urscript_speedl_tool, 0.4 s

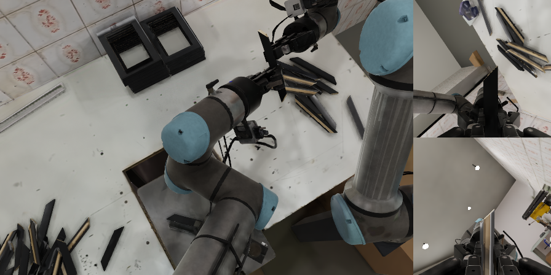R 146 653 402, -60 -45 -66, -71 69 18, 19. L 147 664 364, 61 45 66, -70 69 18, 19. Camera 971, 0 95 31, 100 0 0

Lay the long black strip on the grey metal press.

speedl(in_tool([0.000, 0.000, 0.000, 0.00, 0.00, 0.00]), a=5) # right
rq_move(110) # right
speedl(in_tool([0.000, 0.001, 0.001, 0.00, 0.00, 0.00]), a=5) # left
rq_move(255) # left
